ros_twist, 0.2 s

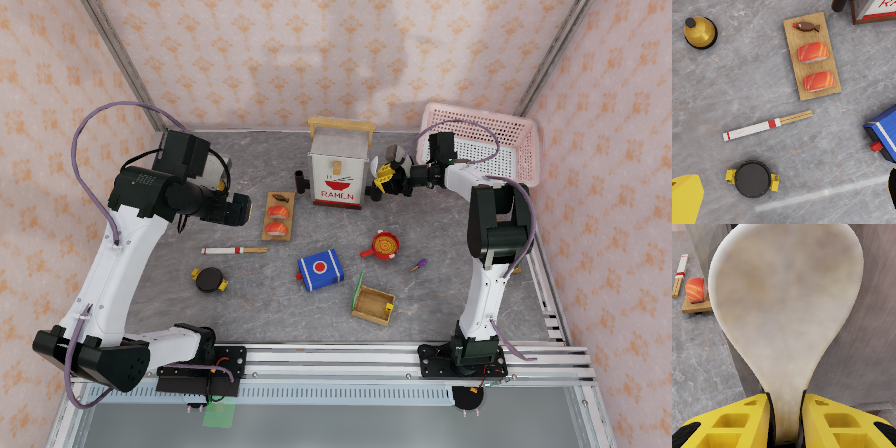R 449 -124 129, 19 90 -38, 98 -21 0, 17. L 259 237 286, 46 -10 -88, -21 -98 0, 93. Camera -165 -1 939, 50 -1 -86, 0 -100 1

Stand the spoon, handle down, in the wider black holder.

right_twist: {linear: {x: -0.004, y: -0.001, z: -0.006}, angular: {x: 0.00, y: 0.02, z: 0.00}}
right_gripper: {position: 0.009}
left_twist: {linear: {x: 0.000, y: 0.000, z: 0.000}, angular: {x: 0.00, y: 0.00, z: 0.00}}
left_gripper: {position: 0.093}
